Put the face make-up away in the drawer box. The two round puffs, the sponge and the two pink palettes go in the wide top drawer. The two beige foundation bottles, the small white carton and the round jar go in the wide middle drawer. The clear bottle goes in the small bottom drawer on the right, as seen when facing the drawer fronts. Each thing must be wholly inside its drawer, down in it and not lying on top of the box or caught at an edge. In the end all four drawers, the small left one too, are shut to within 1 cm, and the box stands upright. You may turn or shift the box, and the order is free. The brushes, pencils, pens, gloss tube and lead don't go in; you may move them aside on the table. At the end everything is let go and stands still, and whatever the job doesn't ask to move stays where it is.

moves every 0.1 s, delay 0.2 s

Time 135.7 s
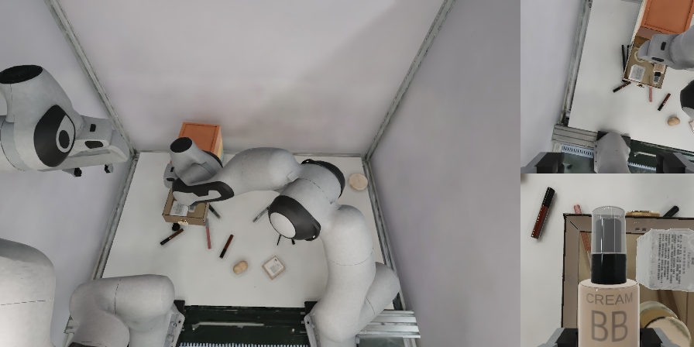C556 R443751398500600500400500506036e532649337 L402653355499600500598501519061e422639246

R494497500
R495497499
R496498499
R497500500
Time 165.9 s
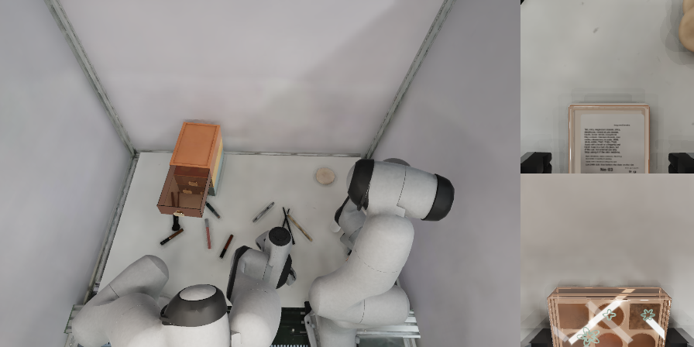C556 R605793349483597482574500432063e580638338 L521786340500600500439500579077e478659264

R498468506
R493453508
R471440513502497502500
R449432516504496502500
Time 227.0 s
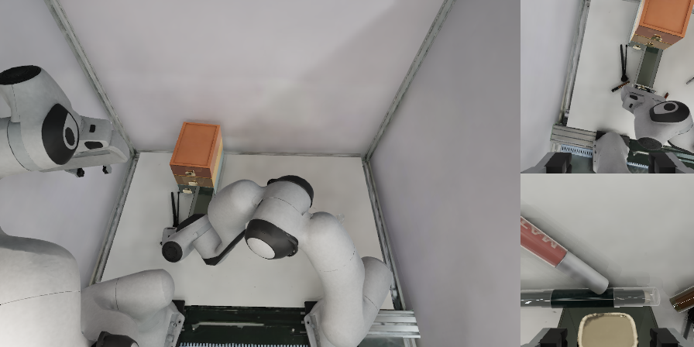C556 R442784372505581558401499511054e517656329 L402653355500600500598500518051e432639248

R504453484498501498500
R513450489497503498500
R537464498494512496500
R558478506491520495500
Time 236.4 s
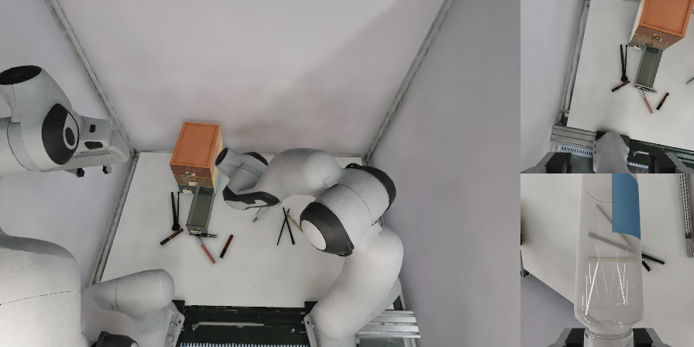C556 R519744393565576494459541582027e549633323 L402653355500600500598500518051e432639248

R404487519493470526500
R404491519494469525500
R404503520497469523500
R404513520498468522500
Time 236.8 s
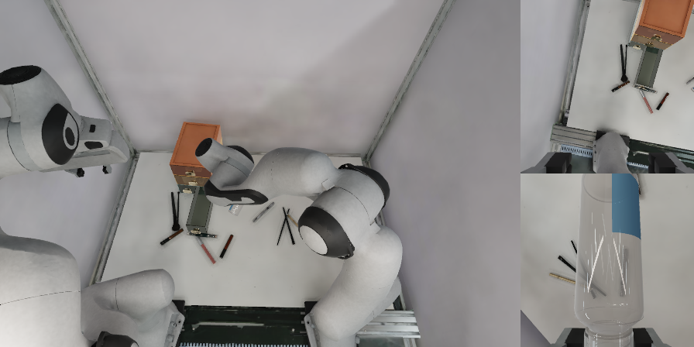C556 R488738397540591506423529557027e546634323 L402653355500600500598500518051e432639248

R408531520500470519500
R413544520502471517500
R426551520503475514500
R436553520503479512500
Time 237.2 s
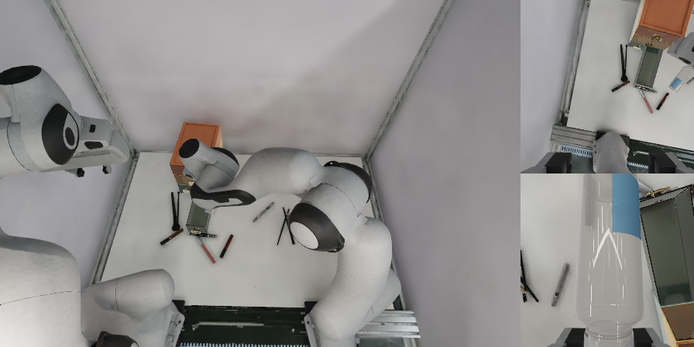C556 R465742399519597516406514531027e541638328 L402653355500600500598500518051e432639248

R455542518502486509500
R468530516502492506500
R480514514501496504500
R486502513501499503500
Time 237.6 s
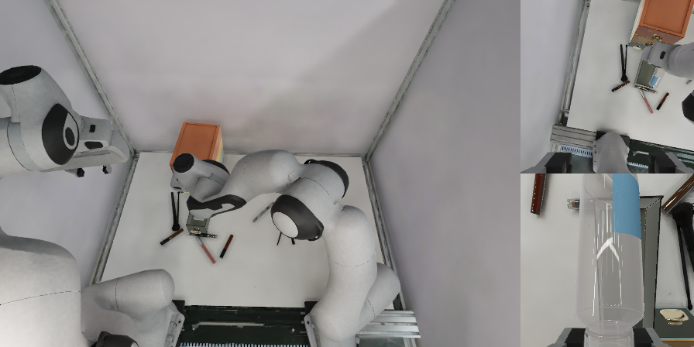C556 R449758401506598520401503511027e534648337 L402653355500600500598500518051e432639248

R489495512502500503500
R491493510502500503500
R492495509
R493496508
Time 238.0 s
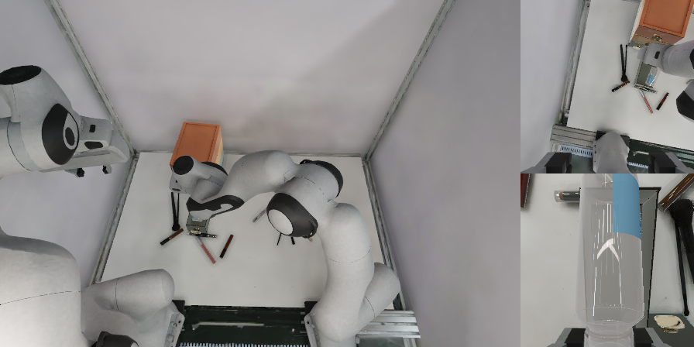C556 R447761403504598521400502509027e532651339 L402653355500600500598500518051e432639248

R494497507
R496499506
R498501504
R499502502
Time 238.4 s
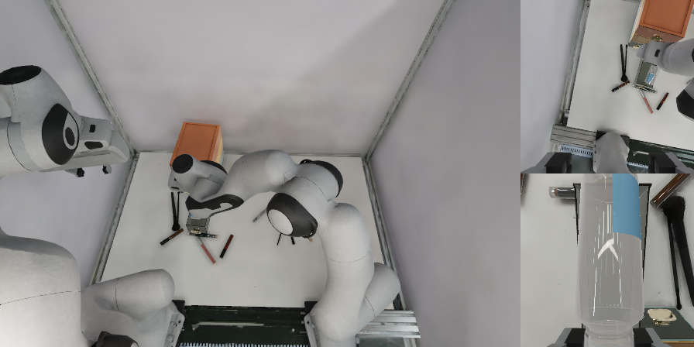C556 R445759404502598522400500509027e532651339 L402653355500600500598500518051e432639248

hold
hold
hold
hold
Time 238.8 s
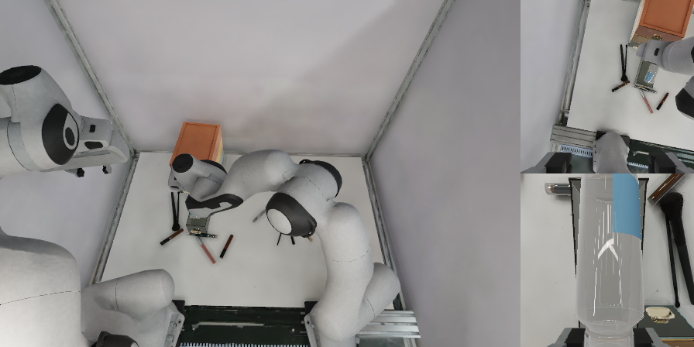C556 R445760405502598522400500509027e531652340 L402653355500600500598500518051e432639248

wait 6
R500504500
R500509500
R500518500
R500527500
R500533500
R499536500
R498536500
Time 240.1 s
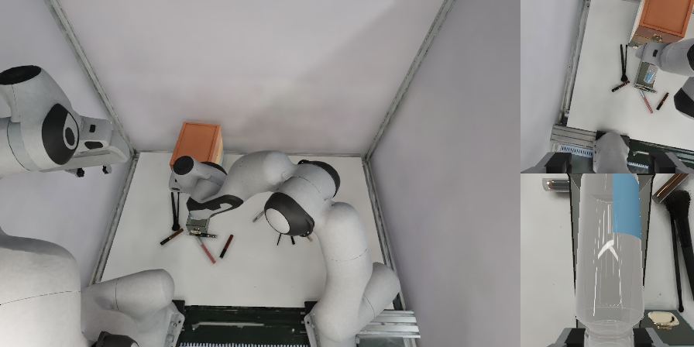C556 R445764405502598522400500507027e530653341 L402653355500600500598500518051e432639248

R497534501
R496529502500503500500
R496524502500503500500
R496515503501503501500
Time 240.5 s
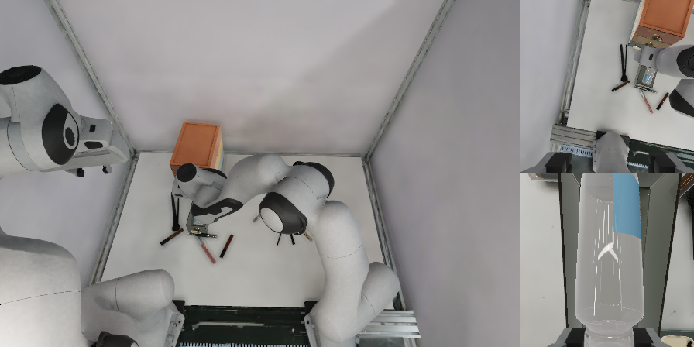C556 R446775404502598521400501506027e527658344 L402653355500600500598500518051e432639248

R496508503501503501500
R497504502501503501500
R498502502501503501500
R498501501501503501500
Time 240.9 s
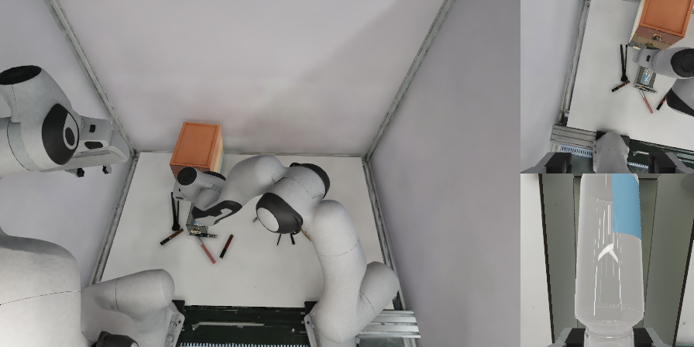C556 R445779404502598521400501506027e526661345 L402653355500600500598500518051e432639248

R498502501501503501500
R498502501
R499502500
hold
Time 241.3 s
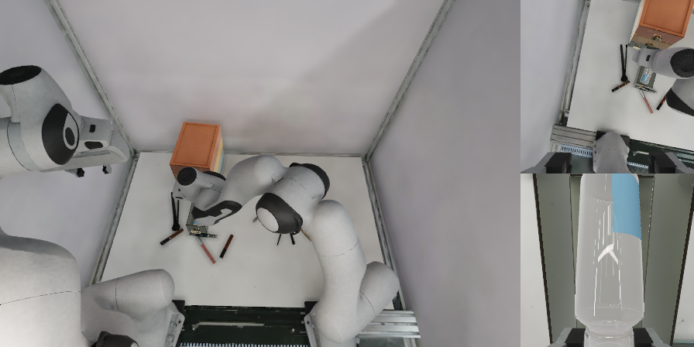C556 R445779405502598522400500508027e526661345 L402653355500600500598500518051e432639248

hold
hold
hold
hold
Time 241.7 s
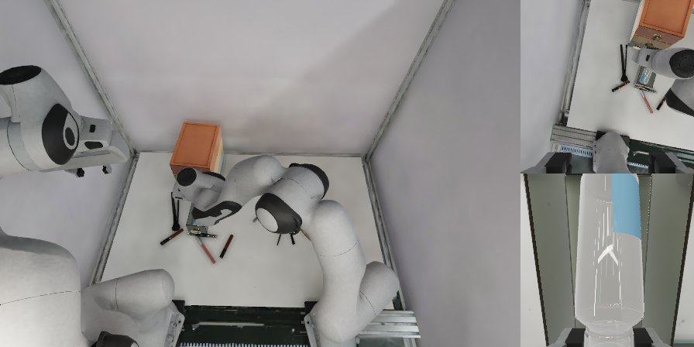C556 R445779405502598522400500509027e526662345 L402653355500600500598500518051e432639248

R500499500499500500514
R500499500499500500508
hold
hold
R501494499
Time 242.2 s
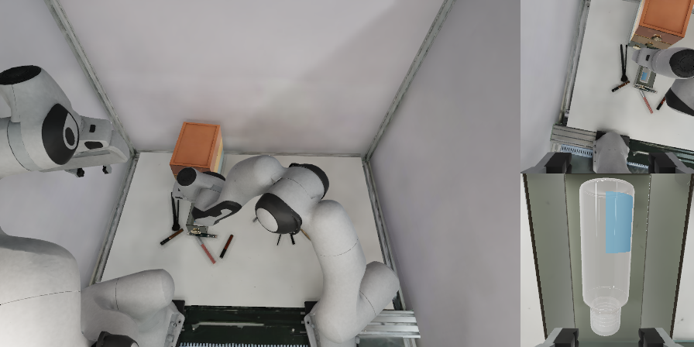C556 R445779405502598522400500509031e526662345 L402653355500600500598500518051e432639248

R501487499
R501474497500500499500
R501462494
R501464479504500498522
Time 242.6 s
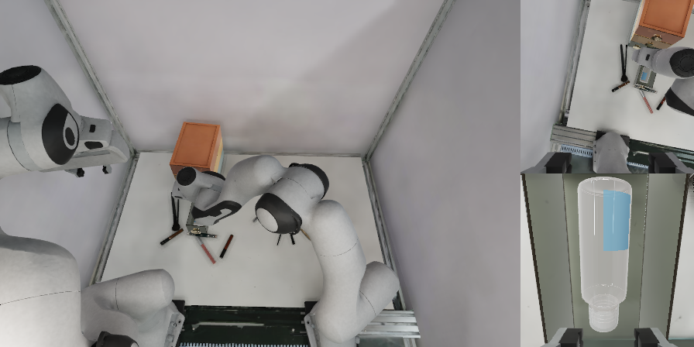C556 R444778405501597523400499509033e526661344 L402653355500600500598500518051e432639248

R502470464508500498522
R503482441514500497510
R504491424519501496500
R505496423519501497500
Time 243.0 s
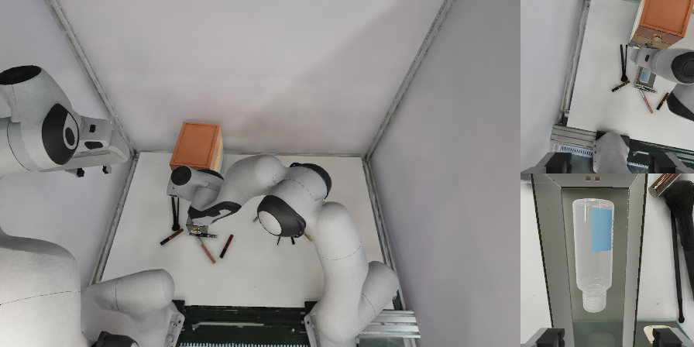C556 R441770402501596528400498509057e526657340 L402653355500600500598500518051e432639248

R507497429518501498500
R510500440517501498500
R512503448517502498500
R513510461514502498500
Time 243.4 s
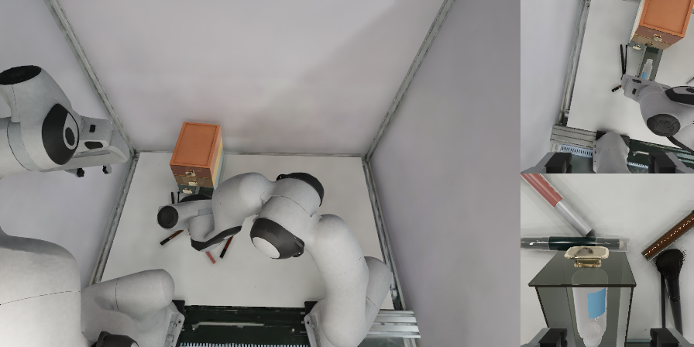C556 R437771377503588548400499508054e520651326 L402653355500600500598500518051e432639248

R512515470511502498500
R512527486507502498500
R512539499505502498500
R511540506503502499500
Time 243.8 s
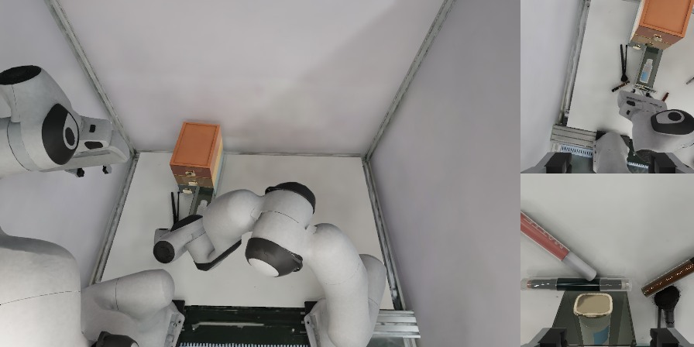C556 R438776366504582558400499508054e516652320 L402653355500600500598500518051e432639248

R507535508
R502522506
R498510504
R497503502
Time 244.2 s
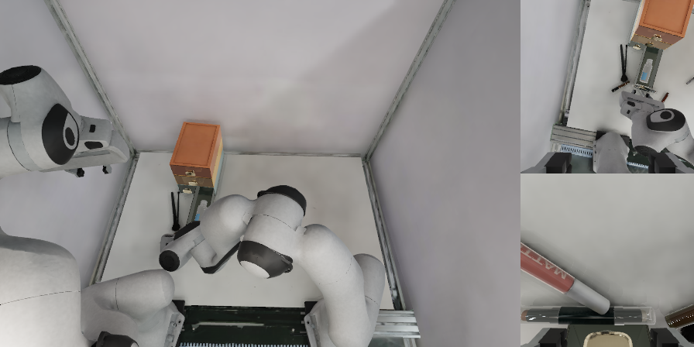C556 R441787367506580559400501510054e512656320 L402653355500600500598500518051e432639248

R498500501
hold
hold
hold
